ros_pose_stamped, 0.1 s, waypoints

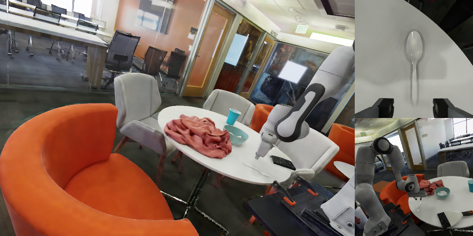R 398 -18 83, 0 0 -100, -53 85 0, 41. Camera -51 918 493, 73 -58 -36, -49 -82 31
pose: {position: {x: 0.3983, y: -0.0183, z: 0.0835}, orientation: {x: -0.277, y: 0.961, z: 0.001, w: 0.001}}
gripper: {position: 0.0411}

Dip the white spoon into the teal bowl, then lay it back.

pose: {position: {x: 0.3962, y: -0.0178, z: 0.0721}, orientation: {x: -0.281, y: 0.960, z: -0.002, w: -0.001}}
gripper: {position: 0.0425}
